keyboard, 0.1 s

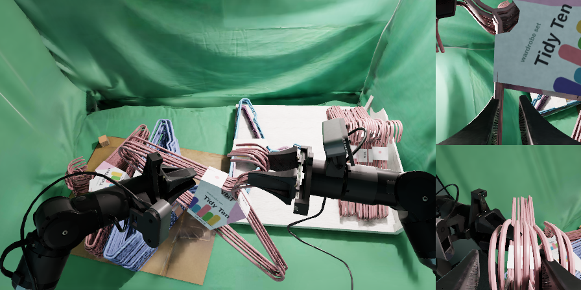R 36 414 217, -97 8 24, 25 46 85, 46. L -91 470 232, 78 41 47, -25 89 -37, 15. Camera 910, -7 84 54, 100 8 0

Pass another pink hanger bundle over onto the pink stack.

R> d1 L> x15
